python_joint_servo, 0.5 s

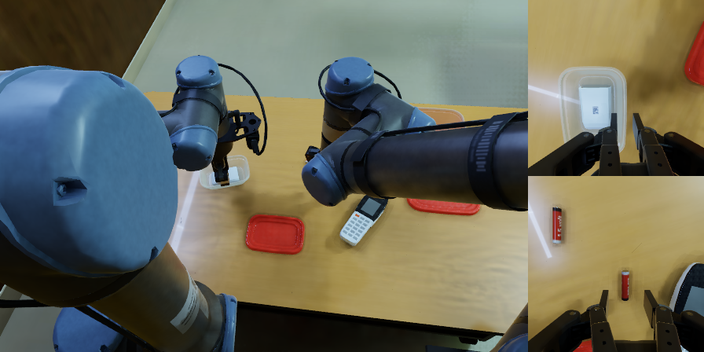R joints -41 -100 -123 -46 90 65, 400 -44 49, 0 0 -100, -29 -96 0, 42. L joints -84 -89 -135 -45 90 77, 386 212 56, 1 0 -100, -95 -31 -1, 20. Camera -105 2 760, 58 13 -81, 14 -99 -7
right.servo_j([-0.710, -1.751, -2.155, -0.802, 1.570, 1.139])
right.gripper.move(0.042)
left.servo_j([-1.470, -1.553, -2.361, -0.792, 1.571, 1.339])
left.gripper.move(0.020)

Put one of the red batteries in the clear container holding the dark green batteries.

right.servo_j([-0.710, -1.787, -2.170, -0.753, 1.570, 1.151])
left.gripper.move(0.019)
